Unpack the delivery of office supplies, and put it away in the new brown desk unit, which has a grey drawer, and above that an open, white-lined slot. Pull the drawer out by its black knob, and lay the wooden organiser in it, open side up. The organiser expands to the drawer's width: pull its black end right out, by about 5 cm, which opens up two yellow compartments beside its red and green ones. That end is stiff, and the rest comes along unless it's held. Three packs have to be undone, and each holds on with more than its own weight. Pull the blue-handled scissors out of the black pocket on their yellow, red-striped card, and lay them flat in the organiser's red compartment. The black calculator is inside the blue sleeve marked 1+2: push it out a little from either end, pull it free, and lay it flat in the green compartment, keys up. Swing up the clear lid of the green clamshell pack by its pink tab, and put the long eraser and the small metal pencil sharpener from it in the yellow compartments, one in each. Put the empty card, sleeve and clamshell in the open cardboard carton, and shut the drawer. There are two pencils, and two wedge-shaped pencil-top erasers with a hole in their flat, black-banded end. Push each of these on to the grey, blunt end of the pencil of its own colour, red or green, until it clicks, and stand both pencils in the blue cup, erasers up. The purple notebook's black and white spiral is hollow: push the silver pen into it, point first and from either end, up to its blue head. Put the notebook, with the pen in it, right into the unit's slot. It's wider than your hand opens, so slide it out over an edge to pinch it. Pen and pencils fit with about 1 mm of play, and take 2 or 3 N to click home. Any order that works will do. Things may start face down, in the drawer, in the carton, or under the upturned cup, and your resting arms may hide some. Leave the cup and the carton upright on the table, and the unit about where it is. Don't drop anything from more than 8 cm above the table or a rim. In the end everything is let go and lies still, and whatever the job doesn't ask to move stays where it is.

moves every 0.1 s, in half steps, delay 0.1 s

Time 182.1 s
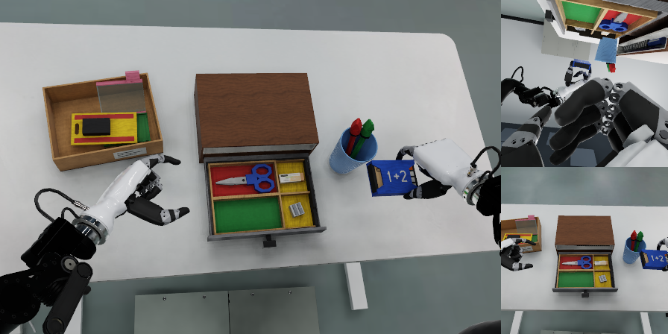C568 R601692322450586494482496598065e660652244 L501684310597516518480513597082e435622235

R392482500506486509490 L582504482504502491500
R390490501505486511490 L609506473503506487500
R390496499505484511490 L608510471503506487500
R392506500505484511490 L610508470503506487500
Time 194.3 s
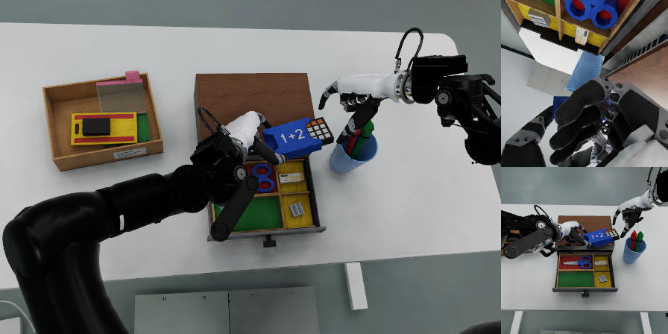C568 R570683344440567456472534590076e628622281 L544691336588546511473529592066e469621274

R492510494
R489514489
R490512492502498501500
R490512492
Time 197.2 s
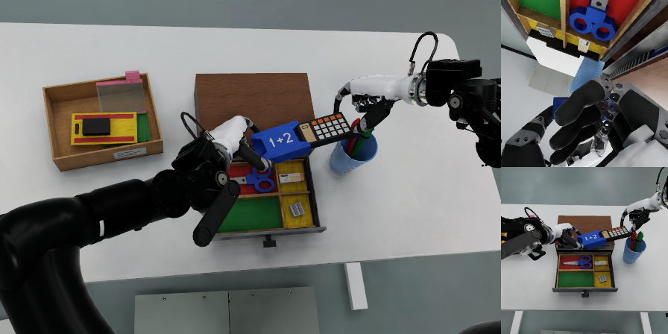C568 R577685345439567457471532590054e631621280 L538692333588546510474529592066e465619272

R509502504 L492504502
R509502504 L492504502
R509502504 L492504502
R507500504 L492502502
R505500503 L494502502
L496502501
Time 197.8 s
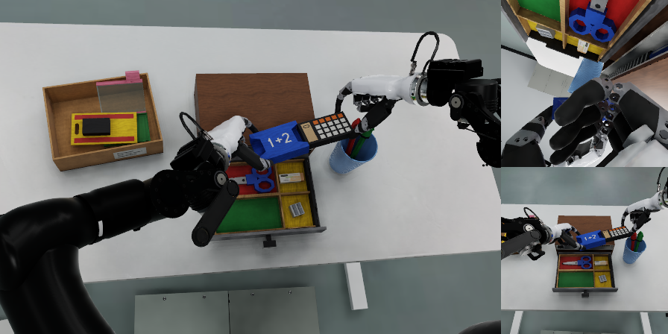C568 R578685346439567457472532590054e631621280 L537692333588546511474529592066e464619272

hold
hold
hold
L503500497
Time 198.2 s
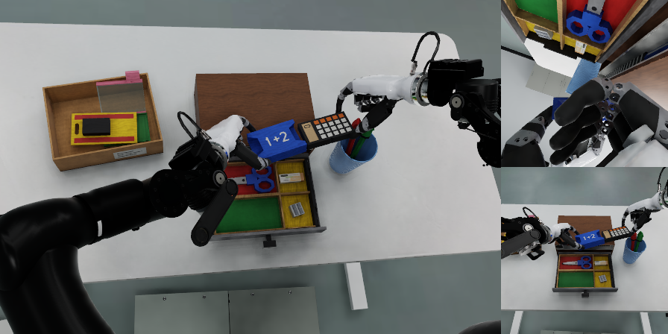C568 R577685345439568459473531591054e634621279 L535692333588547511473529592066e462618270

L503500497
L503500497
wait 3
R471498470505502503490 L458500507502500506490
R444498439508504506490 L415500515504500514490
R432502417506502509490 L390494524506498515490
R436506418506504509490 L391486525506498513490
R434510418506502507490 L388488524504496514490
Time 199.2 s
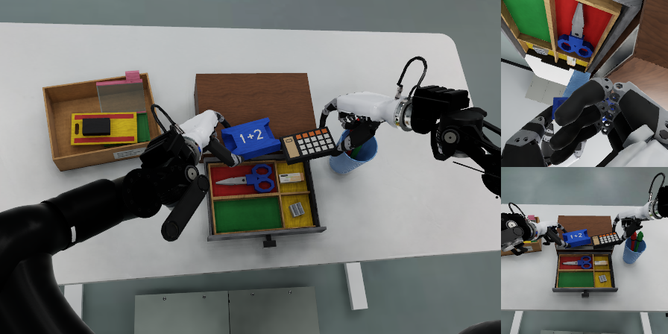C568 R565685332435567465474524594054e639622277 L518692336583554511472525593066e457615267

R437516420506502507490 L388486524506496515490
R435524420506504509490 L390486524506498513490
R435532420506504507490 L390486524506498513490
R443554428506502507490e471518514 L388488524506496513490
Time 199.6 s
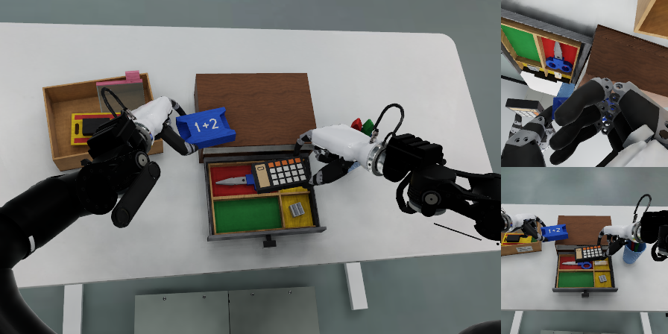C568 R551690316429565473478516596054e639627277 L494690340577563513469518593066e451612260

R450572437506502509490e463524516 L392488521506496513490
R471578460505502505490 L392490521504498514490
R484582473501502504490 L392490521504498514490
R497552490 L390494522506498515490e486510485
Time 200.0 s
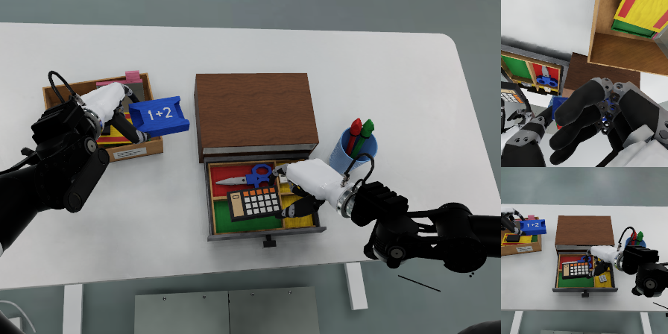C568 R546705309426564477479511597054e634631279 L473688345570570515468512594066e448611257

R498518494e486490508 L391500519505498517490e487516489
Re484474511 L390514513503496520490
L394520514506496521490
L426544512506498521490
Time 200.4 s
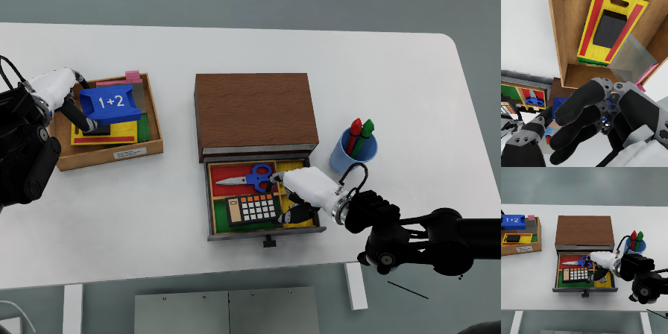C568 R545706309426563477479511597054e632631279 L451691348559579519466502594066e447615257

L460566507505498519490
Re489480507 L489548499501500510490
Re489480507 L499518498
hold
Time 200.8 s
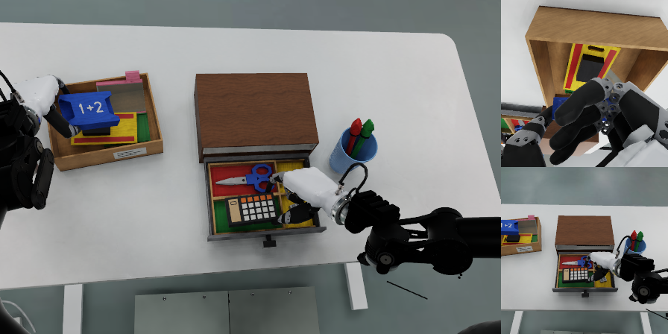C568 R545706309426564477479512597054e631630280 L448698348553582520465499594066e448618258

hold
hold
hold
hold
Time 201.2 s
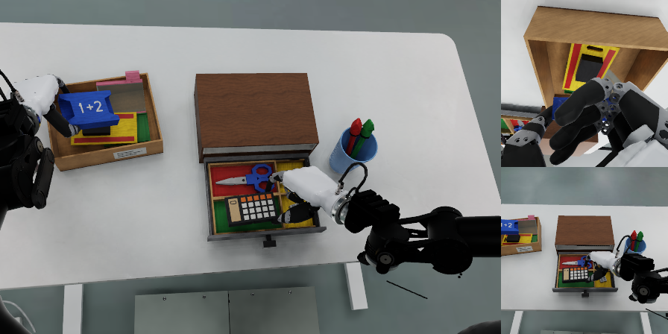C568 R545706309426564477479512597054e631630280 L448698349553582521465499594066e448619258

hold
hold
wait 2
R500516500 L500524500
R501528502 L500542500
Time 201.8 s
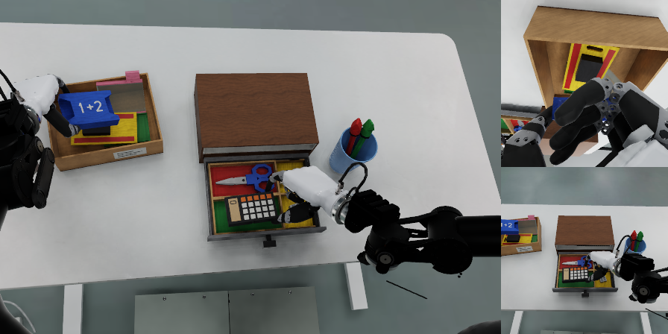C568 R545707309426563477479511597054e630630280 L447700349553582521465499594066e449620259

R501526498 L503544497
R501522498e483496507 L504536499
R499520498e481494507 L502530499
R498516501 L502528499
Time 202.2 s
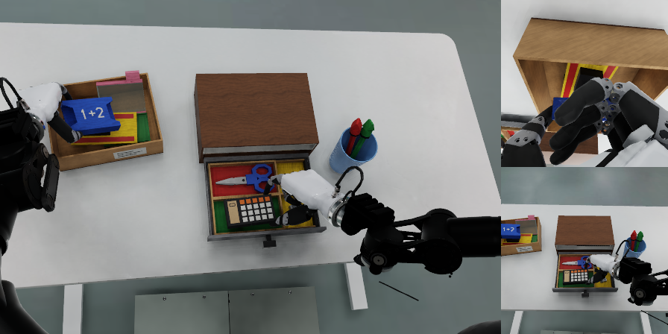C568 R545712309426563477479512597054e628631281 L448706349553582520465499594066e450624260

R498510501 L502518499
R501506498 L502514499
L500512500
Re491490505 L500514500
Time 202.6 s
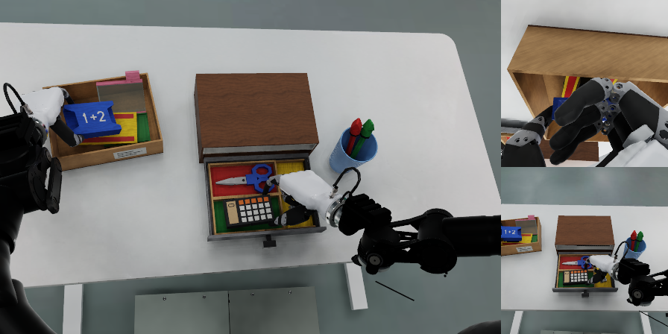C568 R545713309426563477480512597054e627631281 L448709349553582520465499594066e451627261

Re489488505 L502514499
L502514499
L502514499
L499512498
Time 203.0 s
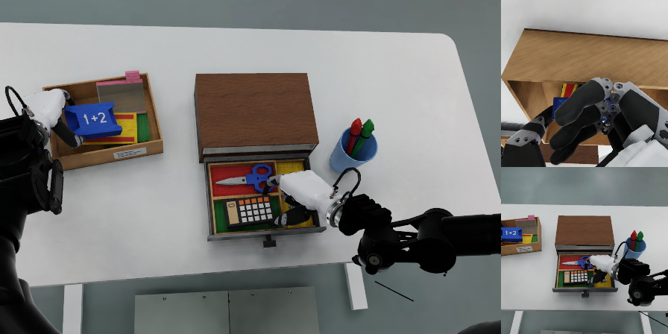C568 R545713309426563477479511597054e626630281 L448711349553582521465499594066e452629262

L501508498
L501506496
R500500500502498499516 L501504496500500500518
R500500500502498499516 L499504496500500500518
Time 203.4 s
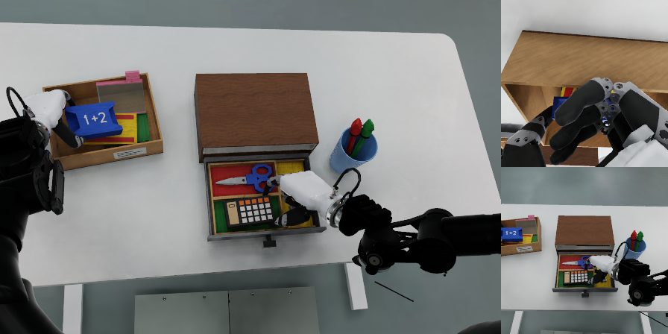C568 R545713309427564477479511597056e626630282 L448712349553582521466499594069e452630262

R498498501500500500512 L497504497500500500514
L498500499500500500505
hold
hold
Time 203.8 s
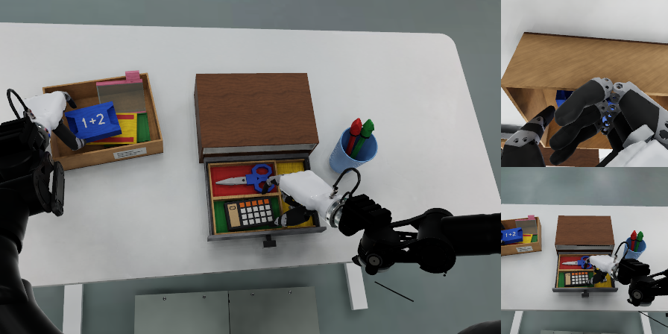C568 R545712309427564476478512597059e626627282 L448712348554582520466499594074e451627261

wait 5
R500472500501496498500 L501470502
R500444500503494497500 L501442502
R501448496525466487500 L495424504
R502472485541438476500 L492424502
R504490468544428471505 L482428495
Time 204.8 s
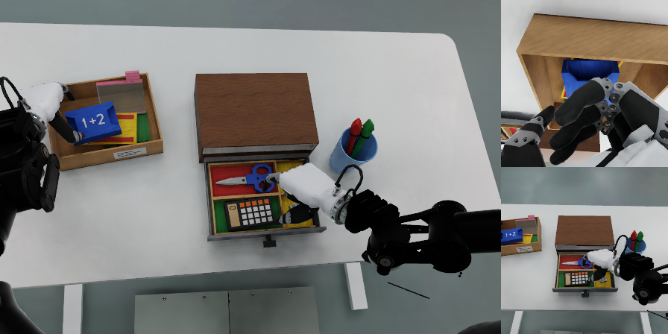C568 R545704307440575471456499590059e625620282 L448700348554582520466499594074e448621259

R504496460546428471505e463446502 L474432486
R503504449546428471505e455452502 L478458489
R502508448546426471505 L489482499
R503514451544428471505
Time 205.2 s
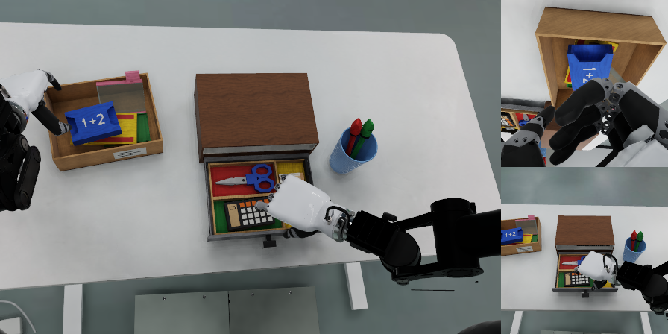C568 R546705296478595480411488544063e616610282 L445691347554582521466499594074e446614255

R503518456544430471500
R501522466544430471500
R502524477544428470500e475500500
R501540502528456480500e502534508
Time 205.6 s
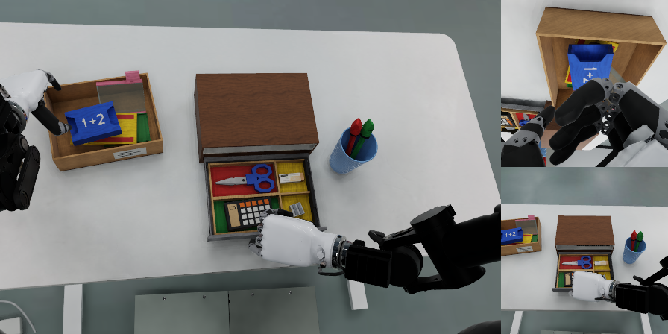C568 R547710290502600507400502493064e608609282 L445691347554582521466499594074e446614255

R498554517511486495500
R501538510504496499500
R502514499
hold
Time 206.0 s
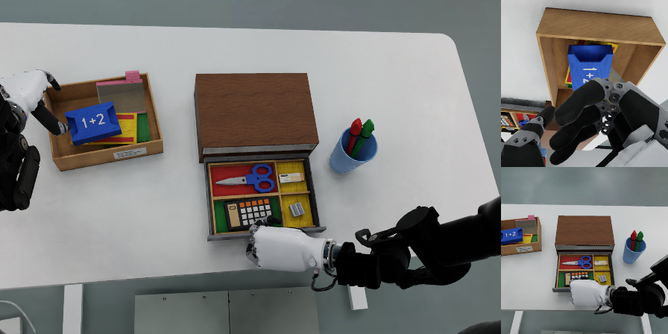C568 R547716292503599510401504489064e608613283 L445691347553582521466499594074e446614255

hold
R499502513
R499502525
R497502544504500499500
R497502557510500499500e518518504
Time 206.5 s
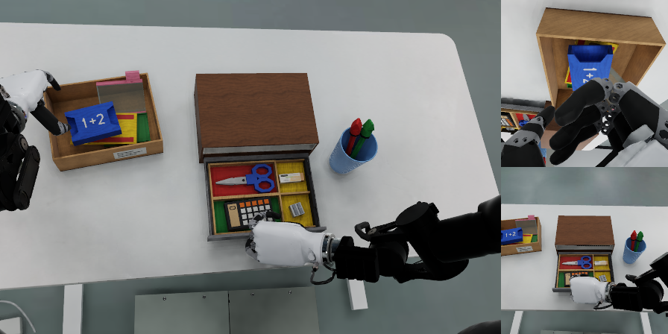C568 R546716297503599511401504488064e608614283 L445691347553582521466499594074e446614255

R495502566515500500500e518524504
R494502570515502502500
R495500572515502502500
R494500568515500502500
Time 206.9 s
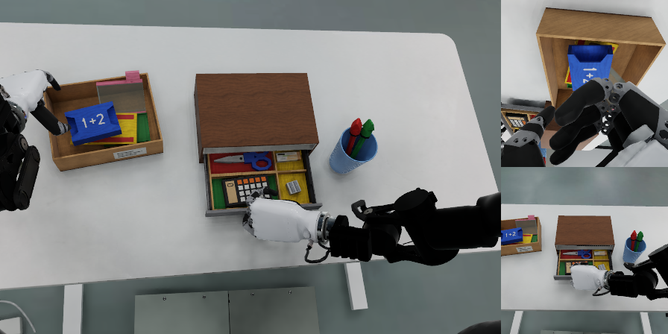C568 R544716311502598522401504489064e609618284 L445691347553582521466499594074e446614255

R494502568515500502500
R494502568515500502500
R494502568516500500500
R496504568516500500500
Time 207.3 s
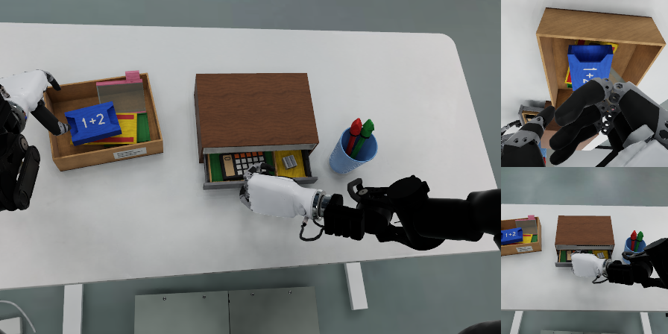C568 R543716327500594534401504489064e607623284 L445691347553582521466499594074e446614255

R495502559513500501500
R496502553511500501500
R498502538
R499504525
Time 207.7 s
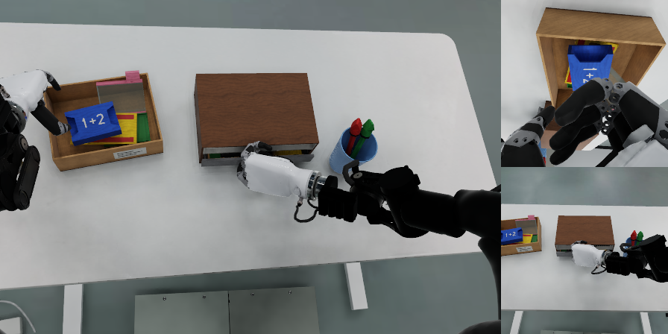C568 R542716336499592540401504489064e605627284 L445691347553582521466499594074e446614255

R501504512
R502502506
R504498505
R504498505
